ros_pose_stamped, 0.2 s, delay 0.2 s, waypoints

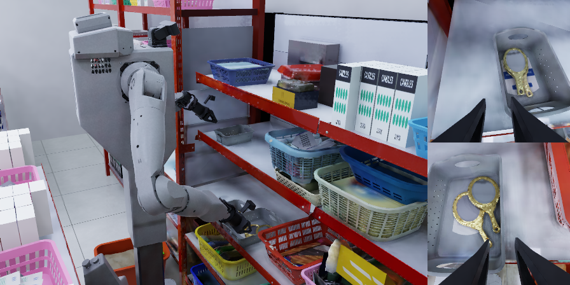R 389 -291 100, 69 18 -70, 11 -98 -14, 32. L 448 253 434, 77 -5 -64, 0 -100 8, 31. Camera -302 -1632 1050, 35 87 -34, 93 -37 0
right_pose: {position: {x: 0.3892, y: -0.2909, z: 0.0997}, orientation: {x: -0.922, y: -0.024, z: -0.376, w: 0.087}}
right_gripper: {position: 0.0322}
left_pose: {position: {x: 0.4482, y: 0.2526, z: 0.4345}, orientation: {x: 0.906, y: 0.019, z: 0.422, w: 0.035}}
left_gripper: {position: 0.0314}

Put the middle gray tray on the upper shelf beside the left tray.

right_pose: {position: {x: 0.3890, y: -0.2907, z: 0.0998}, orientation: {x: -0.923, y: -0.023, z: -0.375, w: 0.087}}
right_gripper: {position: 0.0329}
left_pose: {position: {x: 0.3949, y: 0.2253, z: 0.4035}, orientation: {x: 0.926, y: -0.071, z: 0.366, w: 0.055}}
left_gripper: {position: 0.0326}
